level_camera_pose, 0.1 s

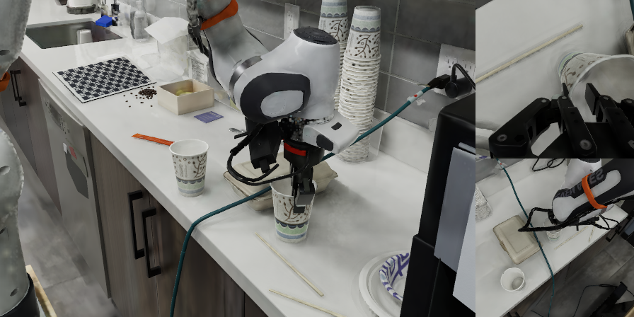R 115 527 884, -1 98 19, -5 -19 98, 26. Camera 620, 0 44 90, 100 0 0
R529632471499598519495481598026

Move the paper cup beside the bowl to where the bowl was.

hold
